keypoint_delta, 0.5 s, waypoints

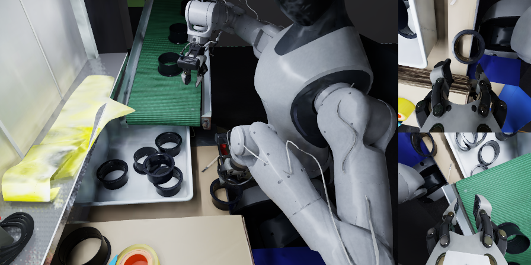R -27 467 835, -15 95 -28, -93 -4 36, 35. L 104 649 533, -14 95 29, 98 9 19, 51. Camera 818, 0 65 76, 100 0 0

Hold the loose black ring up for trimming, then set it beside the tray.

R517508469531505525517509512 L532557544515502478522507498
